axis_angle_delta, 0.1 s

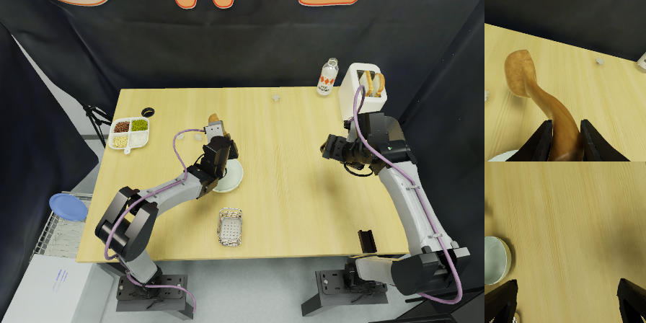R 323 -251 272, 56 20 -80, -17 -92 -35, 72. L 435 79 208, 92 -16 -34, -5 -95 32, 19. Camera -161 42 1002, 53 -2 -85, -3 -100 1

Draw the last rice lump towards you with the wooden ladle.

right position: 5.0 7.0 -0.4; rotation: 0.87 -0.07 -0.48 24.3; gripper: 6.3
left position: 0.3 -1.5 1.0; rotation: -0.93 -0.09 0.36 27.9; gripper: 0.0
